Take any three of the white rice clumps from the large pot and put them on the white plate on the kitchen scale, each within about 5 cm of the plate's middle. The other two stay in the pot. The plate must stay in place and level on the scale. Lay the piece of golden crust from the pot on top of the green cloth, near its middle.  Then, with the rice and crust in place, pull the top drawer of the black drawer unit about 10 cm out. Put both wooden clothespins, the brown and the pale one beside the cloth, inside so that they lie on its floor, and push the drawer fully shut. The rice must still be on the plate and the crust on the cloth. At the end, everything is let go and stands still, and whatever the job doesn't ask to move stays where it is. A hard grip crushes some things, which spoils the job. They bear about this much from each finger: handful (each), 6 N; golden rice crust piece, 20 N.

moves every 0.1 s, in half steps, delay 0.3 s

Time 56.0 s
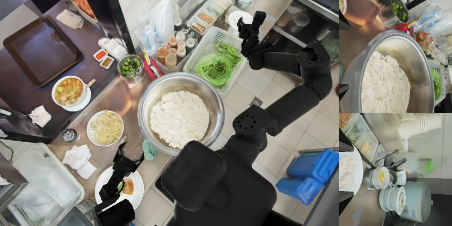C575 R605699436516527595599500483060e626637321 L462704266531558576584520450077e457703151

L562512525491528505495
L564512527491528505495
L561516526491528505493
L562518525491528505500
L562520525490528506495
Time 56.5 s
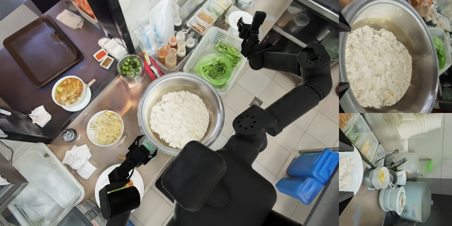C575 R605699436516527595599500483060e626637321 L479708272546565560569517429072e446700165

L564522524490530506500
L561524524491528505500
L558528523491526505500
L558530523493524504500
L558532523493524504500
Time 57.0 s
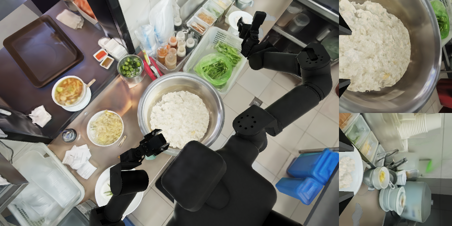C575 R605699436516527595599500483060e626637321 L496714279556573539546512412064e440698185

L558536521491522502500
L555538520493522504500
L533522511494514502500
L528520510494512502500
L530524513497514503500
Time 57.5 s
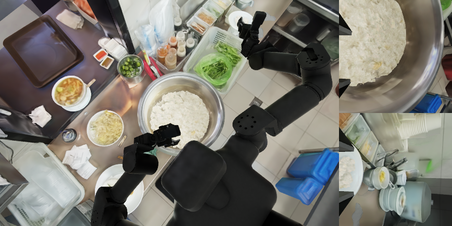C575 R605699436516527595599500483060e626637321 L509722284560576523529506404064e441697199

L535526512497514503500
L519516507496508501500
L515512505496506501500
L515514505499506501500
L517514504499508501500e500490518
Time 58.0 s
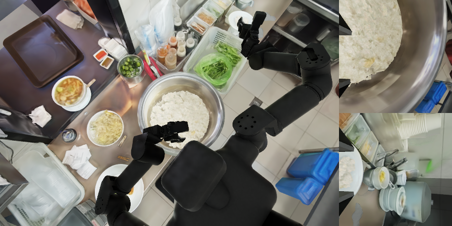C575 R605699436516527595599500483060e626637321 L517728287561578513517503401064e444697208

L512512505499506501500e499490517
L508510506
L511510504499504501500
L511510504499506501500
L511510504499506501500
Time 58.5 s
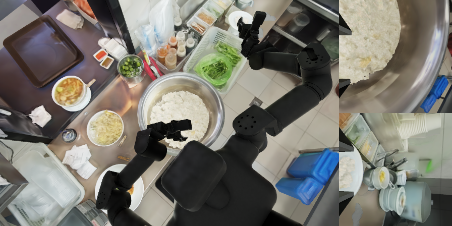C575 R605699436516527595599500483060e626637321 L520731288561579509513501401064e445696212

L507506502
hold
hold
hold
hold
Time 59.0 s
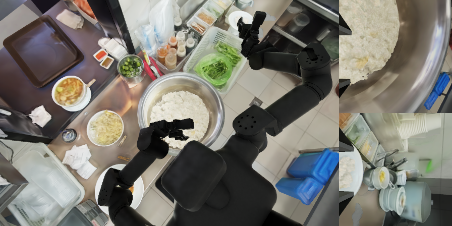C575 R605699436516527595599500483060e626637321 L522733288561579506510500400064e447696214

L515520502
L531538502
L541548498499500499495
L541550498499500499495
L533540498499500499495
L526528496
L513514499500500500495
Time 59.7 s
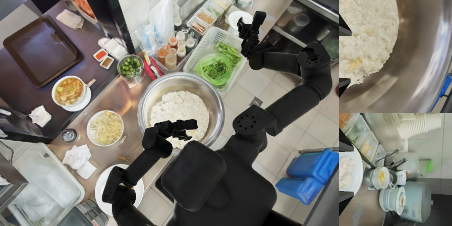C575 R605699436516527595599500483060e626637321 L529741289560579506510501400060e450699215

L507506499500500500495
L501500501500500500495
L500500500500500500495
L501500499500500500495
L501500499500500500495
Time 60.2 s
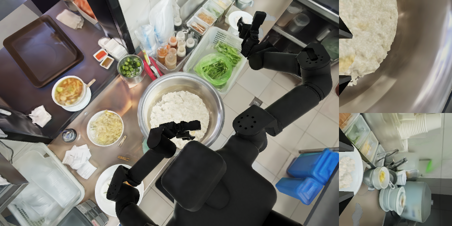C575 R605699436516527595599500483060e626637321 L532745289561579506509500400053e453701216

L500500500500500500495
L500500500500500500495
L500500500500500500495
L500500500500500500495
L500500500500500500495
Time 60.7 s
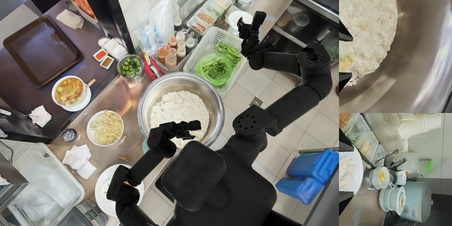C575 R605699436516527595599500483060e626637321 L532745289561579506509500400045e453701216

L500500500500500500495
L500500500500500500495
L500500500500500500495
L500500500500500500495
L500500500500500500495
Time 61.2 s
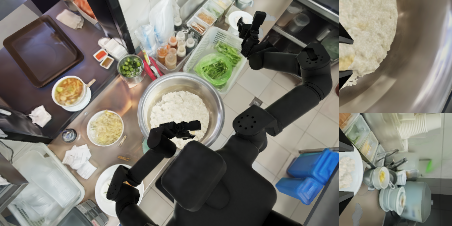C575 R605699436516527595599500483060e626637321 L532745289561579506509500400037e453701216

L500500500500500500495
L500500500500500500495
L500500500500500500495
L500500500500500500495
L500500500500500500495
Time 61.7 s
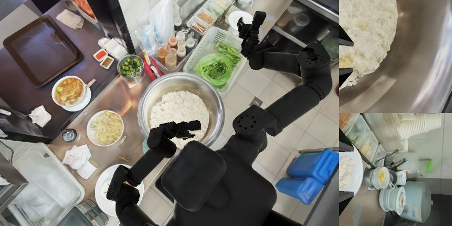C575 R605699436516527595599500483060e626637321 L532745289561579506509500400032e453701216

L499466501500500500508
L497432500
L491412505
L486414505
L478416506
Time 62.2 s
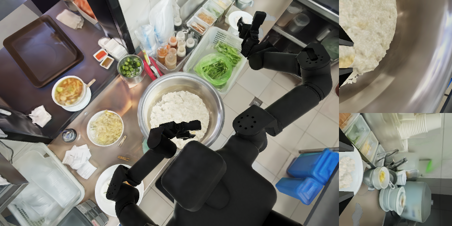C575 R605699436516527595599500483060e626637321 L532739288560579505509499400032e452699217

L476416506
L470416505
L470416505
L481450506
L491482505e488482505
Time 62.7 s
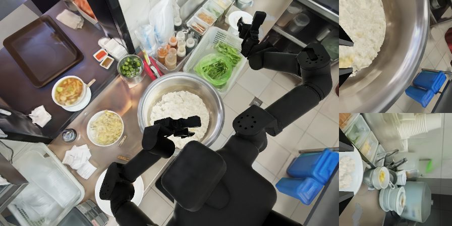C575 R605699436516527595599500483060e626637321 L527718288561579505509499400032e448693221

Le493490501
L496500501
hold
hold
hold
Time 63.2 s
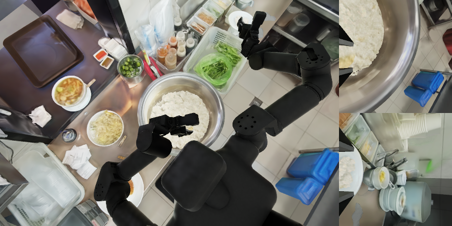C575 R605699436516527595599500483060e626637321 L524712289561579506509500400032e445688222

hold
L475500487499490499500
L452498476499480499500
L438498472501476499500
L439498471501476499500
L438500472500476497500
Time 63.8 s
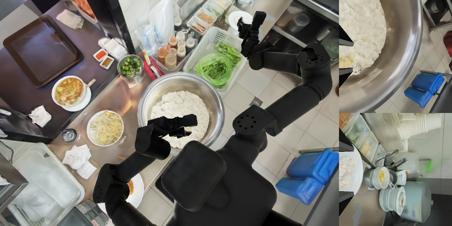C575 R605699436516527595599500483060e626637321 L519712286560579510516500401032e443689218

L438498472500476497500
L437500471500474500500
L439500471501476499500
L439500471501476499500
L438500469499474499500
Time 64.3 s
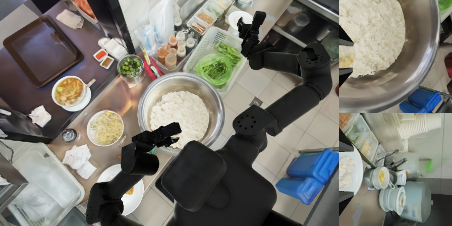C575 R605699436516527595599500483060e626637321 L504712279557579523536500407032e438692201

L438500469500476497500
L438500472501476499500
L438500469500474500500
L438500469499474499500
L438506469500472497500
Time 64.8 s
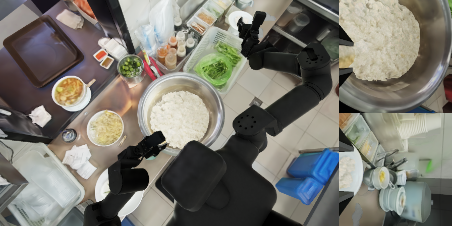C575 R605699436516527595599500483060e626637321 L488712272552578535555501416032e437694184

L438512469501470499500
L445528471500474497500e522504428
L451538474499476499500e526502429
L462554478499484499500
L478562484
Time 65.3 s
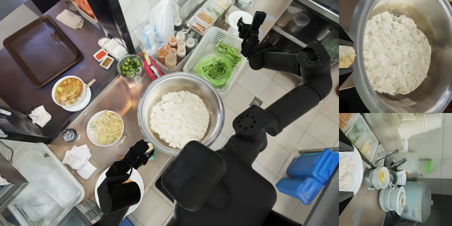C575 R605699436516527595599500483060e626637321 L474714264543577547573501431032e440695167

L491572490
L496572496
L506574498
L508574501
L515570508
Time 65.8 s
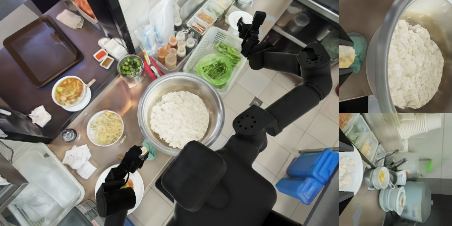C575 R605699436516527595599500483060e626637321 L468728262540577550577502436032e446697156

L520566517
L527560524
L531556529
L523544523
L513536515
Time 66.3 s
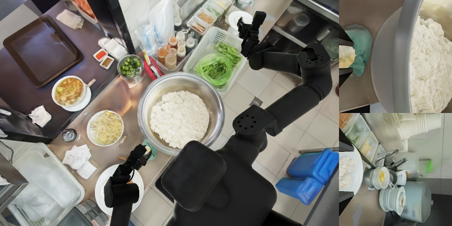C575 R605699436516527595599500483060e626637321 L471745265540577550577501437032e450700156

L504520507500500500516
L503506503499500499516
L500500503500500500511
hold
hold
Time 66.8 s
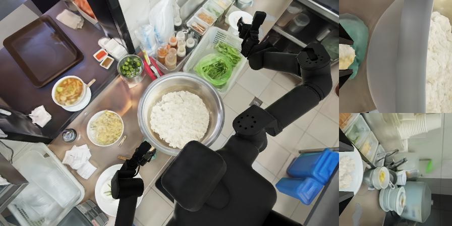C575 R605699436516527595599500483060e626637321 L474752268541577549577500436045e453704159

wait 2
L489478488
L480454478
L473442473
L475440474
L479426479
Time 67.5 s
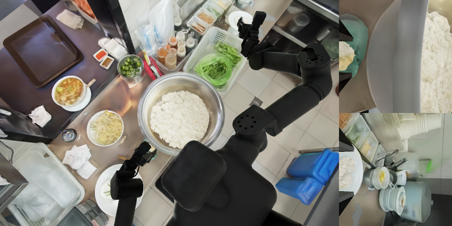C575 R605699436516527595599500483060e626637321 L473748267541577549577500436047e451702158

L483410483
L486398491
L488396495
L490436501
L494476505
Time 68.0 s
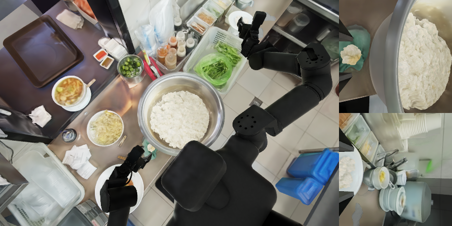C575 R605699436516527595599500483060e626637321 L469731261542577548577498436047e447697155

hold
hold
L483496478494500505500
L463496455487502512500
L450496446484500515500
L450498446485500513500
